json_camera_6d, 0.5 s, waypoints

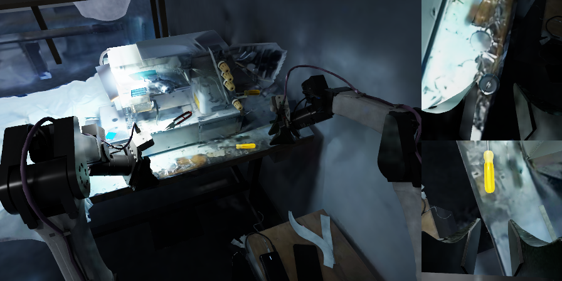R 201 -11 877, -82 33 46, 1 -81 59, 36. L -174 105 799, 75 8 66, 53 53 -67, 47. Camera 664, 0 -70 -71
{"right": {"position": [0.201, -0.011, 0.877], "rotation": [-0.566, -0.489, -0.663, 0.006, -0.807, 0.591], "gripper": 0.036}, "left": {"position": [-0.174, 0.105, 0.799], "rotation": [0.399, -0.847, -0.351, 0.530, 0.526, -0.665], "gripper": 0.047}}

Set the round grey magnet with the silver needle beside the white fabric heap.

{"right": {"position": [0.213, -0.037, 0.851], "rotation": [-0.492, -0.433, -0.755, -0.042, -0.855, 0.517], "gripper": 0.036}, "left": {"position": [-0.178, 0.107, 0.805], "rotation": [0.424, -0.837, -0.347, 0.533, 0.540, -0.651], "gripper": 0.048}}
